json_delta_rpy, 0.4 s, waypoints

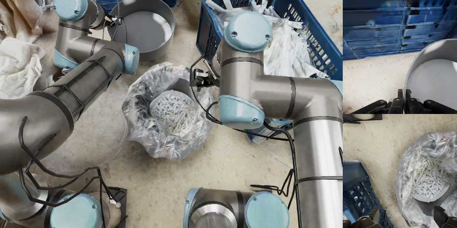R 328 -123 263, 9 4 -99, 7 100 5, 88. L 636 211 143, 46 -11 -88, -7 -99 9, 6. Camera 14 -4 978, 32 0 -95, -1 -100 -1

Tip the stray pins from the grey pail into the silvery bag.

{"right": {"position": {"x": -1.8, "y": 7.2, "z": -23.8}, "rotation": {"roll": 0.3, "pitch": 2.2, "yaw": 0.0}}, "left": {"position": {"x": 13.1, "y": 4.9, "z": -30.7}, "rotation": {"roll": -1.3, "pitch": -2.3, "yaw": -7.5}, "grip": 0.00}}
